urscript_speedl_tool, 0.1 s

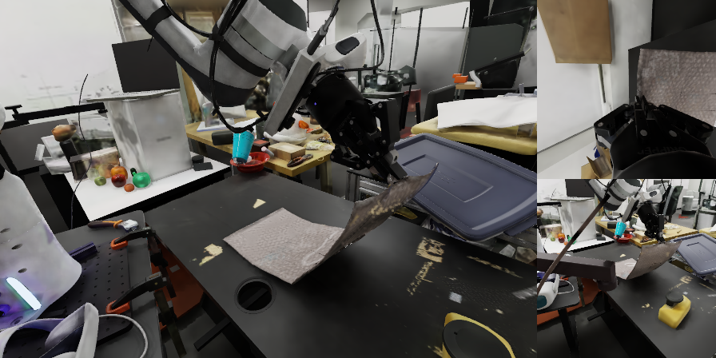R 161 156 319, 46 64 -62, -40 77 50, 9. Camera 421, -4 42 91, 100 9 0

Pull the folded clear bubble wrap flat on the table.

speedl(in_tool([0.001, 0.024, 0.085, 0.00, 0.00, 0.00]), a=5)
rq_move(255)
